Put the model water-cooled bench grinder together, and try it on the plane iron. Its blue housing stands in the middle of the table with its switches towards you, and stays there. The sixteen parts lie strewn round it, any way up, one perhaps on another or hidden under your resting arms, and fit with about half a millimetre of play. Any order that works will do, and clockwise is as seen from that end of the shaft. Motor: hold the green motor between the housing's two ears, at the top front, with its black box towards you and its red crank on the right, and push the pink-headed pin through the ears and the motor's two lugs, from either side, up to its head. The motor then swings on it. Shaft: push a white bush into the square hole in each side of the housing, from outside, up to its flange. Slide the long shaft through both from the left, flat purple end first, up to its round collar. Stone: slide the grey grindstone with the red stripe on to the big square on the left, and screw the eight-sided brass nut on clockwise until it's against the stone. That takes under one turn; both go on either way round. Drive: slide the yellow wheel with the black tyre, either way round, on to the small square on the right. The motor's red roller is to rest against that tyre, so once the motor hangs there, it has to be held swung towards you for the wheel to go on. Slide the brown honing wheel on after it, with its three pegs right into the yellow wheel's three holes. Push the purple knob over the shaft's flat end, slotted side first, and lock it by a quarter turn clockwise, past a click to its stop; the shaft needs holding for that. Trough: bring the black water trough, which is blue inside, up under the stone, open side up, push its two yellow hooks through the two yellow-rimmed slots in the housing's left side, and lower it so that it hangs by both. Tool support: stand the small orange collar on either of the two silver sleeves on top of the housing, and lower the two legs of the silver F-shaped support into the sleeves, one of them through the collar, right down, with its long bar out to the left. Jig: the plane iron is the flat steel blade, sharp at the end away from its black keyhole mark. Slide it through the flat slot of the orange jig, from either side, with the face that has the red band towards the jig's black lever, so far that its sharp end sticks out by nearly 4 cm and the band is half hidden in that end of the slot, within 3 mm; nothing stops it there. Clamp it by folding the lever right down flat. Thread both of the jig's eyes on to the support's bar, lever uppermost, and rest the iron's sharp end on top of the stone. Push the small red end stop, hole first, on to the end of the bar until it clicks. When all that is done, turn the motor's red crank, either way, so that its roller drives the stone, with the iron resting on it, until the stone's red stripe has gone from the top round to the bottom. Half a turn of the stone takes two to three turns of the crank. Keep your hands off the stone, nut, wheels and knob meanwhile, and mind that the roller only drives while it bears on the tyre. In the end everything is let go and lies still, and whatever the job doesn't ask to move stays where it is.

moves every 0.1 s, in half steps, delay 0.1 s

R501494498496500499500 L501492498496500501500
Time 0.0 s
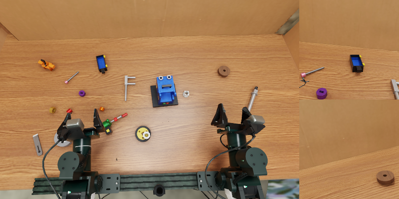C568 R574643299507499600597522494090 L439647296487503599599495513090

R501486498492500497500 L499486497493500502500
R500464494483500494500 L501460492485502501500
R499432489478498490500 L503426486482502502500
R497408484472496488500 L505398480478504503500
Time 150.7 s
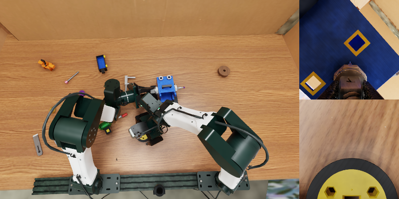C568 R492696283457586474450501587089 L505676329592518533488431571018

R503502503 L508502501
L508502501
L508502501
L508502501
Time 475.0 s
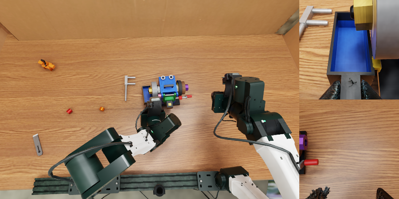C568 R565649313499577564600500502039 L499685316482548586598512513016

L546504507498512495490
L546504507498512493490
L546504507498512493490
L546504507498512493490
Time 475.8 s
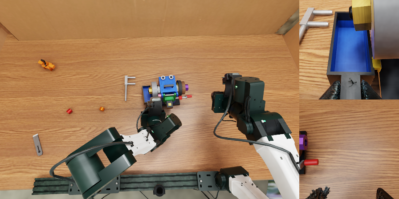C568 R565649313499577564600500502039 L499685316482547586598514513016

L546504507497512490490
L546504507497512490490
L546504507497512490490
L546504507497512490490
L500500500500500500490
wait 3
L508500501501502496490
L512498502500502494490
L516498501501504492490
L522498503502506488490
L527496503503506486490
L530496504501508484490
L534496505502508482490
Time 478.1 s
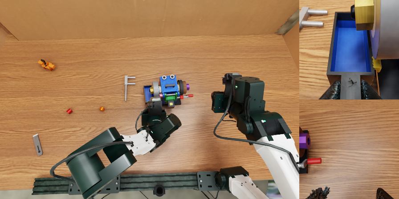C568 R565649313499577564600500502039 L500685316485547587599509512016

L539484505503510486490
L539484505503510486490
L539484505503510486490
L539484505503510486490
L539484505503510486490
L539484505503510486490
L539484505503510486490
L539484505503510486490
L539484505503508486490
L539484505503508486490
L500500500500500500490
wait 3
L508498501501502496490
L515496501
L518496502500504494490
L525494502501504492490
L530492504501506490490
L537492504502506488490
L541490504503508486490
L547488505503508484490
L547486505503510484490
L547484505503508486490
L547482505503510486490
L549480506503510486490
L549480506503510486490
L549480506503508484490
L549480506503508484490
L549480506503510486490
L549480506503510486490
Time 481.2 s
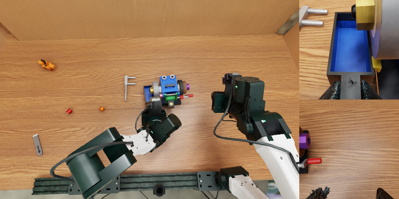C568 R565649313499577564600500502039 L500685316485547587599508513016

L549480506503510486490
L549480506503510486490
L549480506503510486490
L549480506503510486490
L549480506503510486490
L549480506503510486490
L549480506503510486490
L549480506503510486490
L500500500500500500490
hold
hold
hold
L508498501501502498490
L515496501501502496490
L520496503502504494490
L525494502503504492490
L530494504503506492490
L537492504503508491490
L541492504504508489490
L547490505503510486490
L547488505503510486490
L547486505503508486490
L547484505503508486490
L549482506505510487490
L549482506505510487490
L549482506503510486490
L549482506503510486490
L549482506505510487490
L549482506505508487490
L549482506503510486490
L549482506503510486490
L549482506505510487490
L549482506505510487490
L549482506503510486490
L549482506503510486490
L549482506503510486490
L549482506505510487490
L500500500500500500490
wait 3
L506498500
L510496501501502498490
L514496503
L518494502501502496490
L520494503502504494490
L524492504502504494490
L528492503502504494490
L530490504503504492490
L534490505503506492490
L538488507503506492490
L542488506503506491490
L544486507503506491490
L548484508504508489490
L552484507504508489490
L554484508505508487490
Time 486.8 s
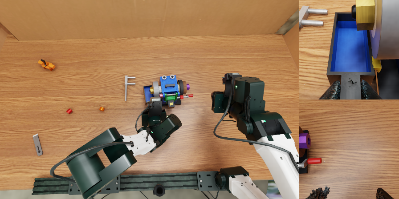C568 R565649313499577564600500502039 L500685316485547587599508513016

L558482509505510487490
L558480509505510487490
L558478509505510487490
L558478509505510487490
L558476509505510487490
L558474509505510487490
L558474509505510487490
L558472509505510487490
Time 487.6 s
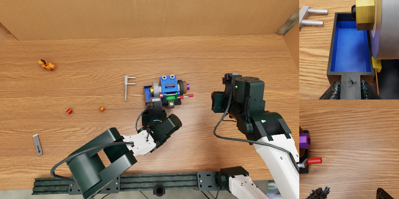C568 R565649313499577564600500502039 L501685316485547587599508513016

L557470511505510487490
L559472512505510485490
L562472511505510485490
L566472512505510485490
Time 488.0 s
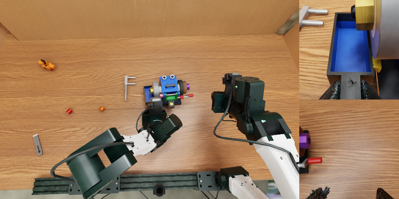C568 R565649313499577564600500502039 L501685316484547587599509513016

L568474513505510485490
L568474513506510483490
L563474513506508483490
L561474513506508483490
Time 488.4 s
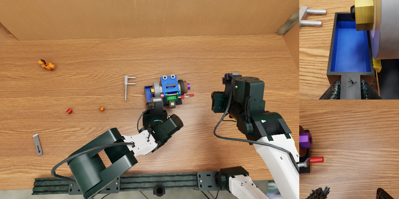C568 R565649313499577564600500502039 L501684316484547587599509513016

L561474513505508485490
L561474513505508485490
L561474514506510483490
L561474514506510483490
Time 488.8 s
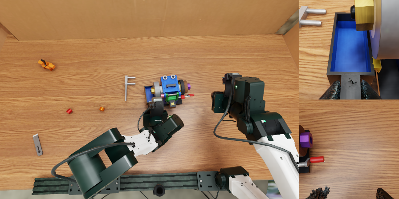C568 R565649313499577564600500502039 L502684316484547587599509513016

L559476514505510485490
L559476514505510485490
L559476514505510485490
L559474514506510483490
L559476514506510483490
L559476514505510485490
L559476514505510485490
L559476514505510485490
L500500500500500500490
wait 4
L504498499
L508500501
L514500503
L518500502
L522500503
L528500505
L532500507501504498490
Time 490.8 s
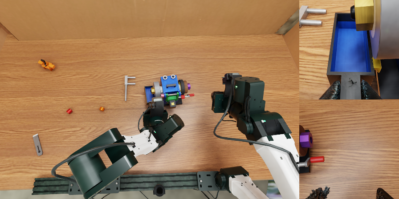C568 R565649313499577564600500502039 L502684316484548586599510513016

L536502506
L540502507501506496490
L545502509501506496490
L550502509499506496490
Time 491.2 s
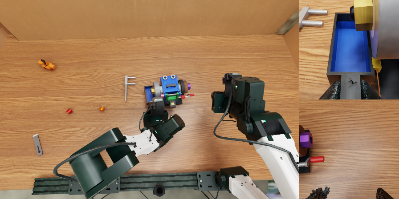C568 R565649313499577564600500502039 L502684316482547587598511514016

L550502509498508493490
L548502508499508489490
L548502508498510489490
L548502508498510489490
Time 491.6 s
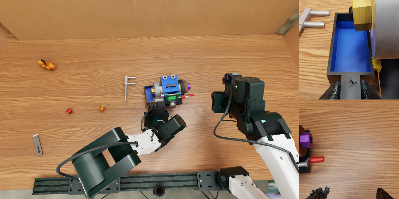C568 R565649313499577564600500502039 L502684316480546587598513515016

L548502508498510489490
L548502508498510489490
L548502508498510489490
L548502508498510489490
L548502508498510489490
L548502508498510489490
L548502508498510489490
L548502508498510489490
L548502508498510489490
L500500500500500500490
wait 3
L508500501501502496490
L512500502500502494490
L516500501501502492490
L522498503501504490490
L526498505502504488490
L530498504503506486490
L534498505503506484490
L538496507502508482490
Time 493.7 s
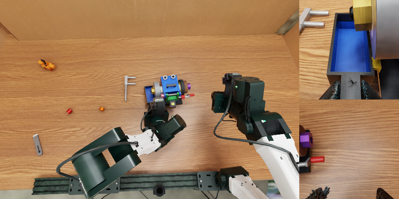C568 R565649313499577564600500502039 L502684316481546587598512515016

L540496505502508482490
L540496505504506482490
L538492507503506484490
L536486506504506489490
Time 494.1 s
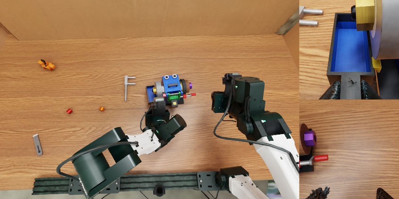C568 R565649313499577564600500502039 L504684316484547587599508514016

L534486505504506489490
L534486505504506489490
L534486505504506489490
L534486505504506489490
L534486505504506489490
L534486505504506489490
L534486505504506489490
L534486505504506489490
L534486505504506489490
L534486505504506489490
L534486505504506489490
L534486505503506491490
L534486505504506489490
L538486507504506489490
L544486507505504487490
L548484508505504485490
L554482508507504486490
L558482509507504486490
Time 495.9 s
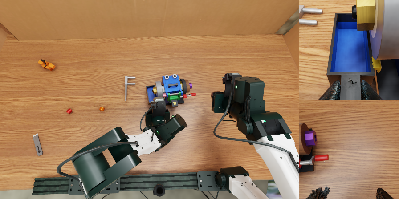C568 R565649313499577564600500502039 L504684316484547587599506515016

L562482511507504486490
L566480512508506484490
L568478513508506484490
L568478513506506483490
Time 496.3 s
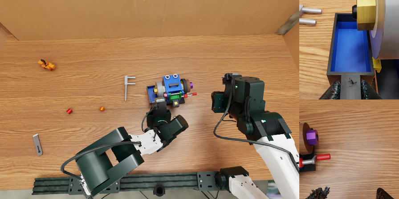C568 R565649313499577564600500502039 L505685316483545587598505516016

L569476513506506481490
L568474513506506483490
L564472511506508483490
L561470513508508484490
